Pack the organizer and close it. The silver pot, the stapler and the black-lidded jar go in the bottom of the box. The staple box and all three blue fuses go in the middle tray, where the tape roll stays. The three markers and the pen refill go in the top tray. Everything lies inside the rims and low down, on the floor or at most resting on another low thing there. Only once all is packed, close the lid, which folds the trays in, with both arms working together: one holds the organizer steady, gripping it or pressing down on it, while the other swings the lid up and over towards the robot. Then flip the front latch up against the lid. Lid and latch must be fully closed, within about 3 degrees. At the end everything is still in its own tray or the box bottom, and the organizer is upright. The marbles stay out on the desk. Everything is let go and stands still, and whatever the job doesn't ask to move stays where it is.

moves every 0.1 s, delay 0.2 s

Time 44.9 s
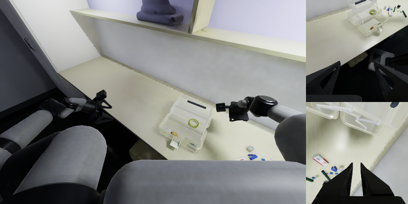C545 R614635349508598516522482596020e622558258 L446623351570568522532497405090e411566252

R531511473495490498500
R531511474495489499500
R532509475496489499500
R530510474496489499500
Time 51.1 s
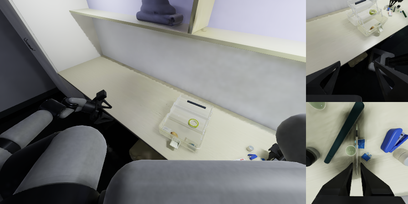C545 R662670305500600500449500586020e617572259 L446623351570568522532497405090e411566252

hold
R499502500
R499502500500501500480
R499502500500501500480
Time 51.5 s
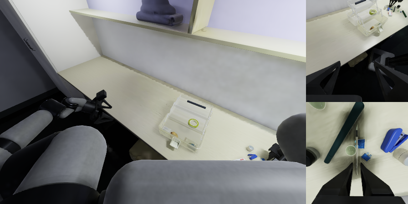C545 R662670305500600500448500586020e617572260 L446623351570568522532497405090e411566252

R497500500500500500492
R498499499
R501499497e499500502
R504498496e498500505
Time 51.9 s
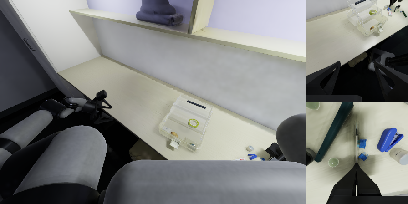C545 R661670307499600502449498586001e617572259 L446623351570568522532497405090e411566252

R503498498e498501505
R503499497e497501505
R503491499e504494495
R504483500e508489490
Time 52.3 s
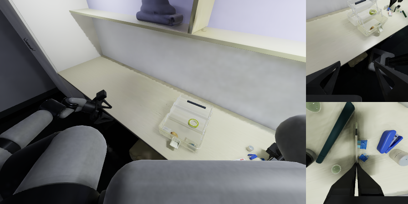C545 R661670306499600502449498586003e618571257 L446623351570568522532497405090e411566252

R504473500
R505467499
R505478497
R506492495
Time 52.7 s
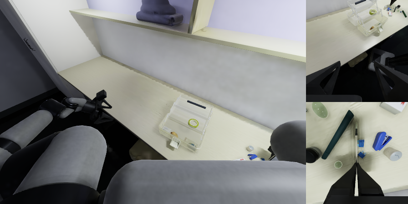C545 R660664307498600501449498586002e620568254 L446623351570568522532497405090e411566252

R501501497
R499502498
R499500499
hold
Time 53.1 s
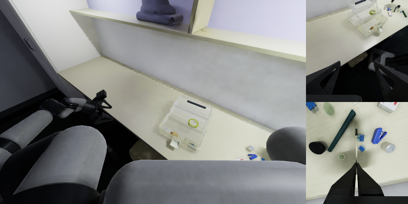C545 R662659307500600501448499586002e623563252 L446623351570568522532497405090e411566252

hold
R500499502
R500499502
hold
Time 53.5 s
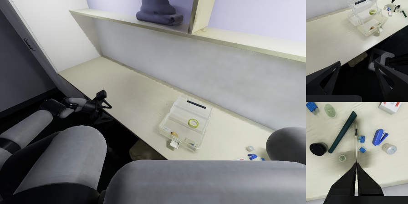C545 R661660306500600501449499586002e623562252 L446623351570568522532497405090e411566252

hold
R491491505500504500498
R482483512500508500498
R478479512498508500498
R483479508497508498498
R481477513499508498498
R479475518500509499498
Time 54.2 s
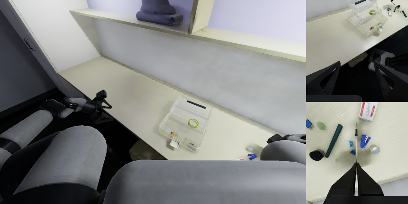C545 R653654311499600500459499591003e625550253 L446623351570568522532497405090e411566252

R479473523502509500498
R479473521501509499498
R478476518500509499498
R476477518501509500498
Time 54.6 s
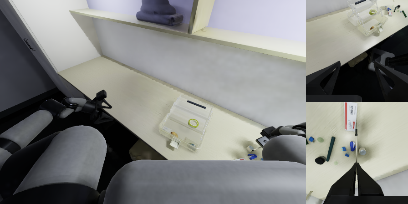C545 R644646317499600500472499596003e624535259 L446623351570568522532497405090e411566252

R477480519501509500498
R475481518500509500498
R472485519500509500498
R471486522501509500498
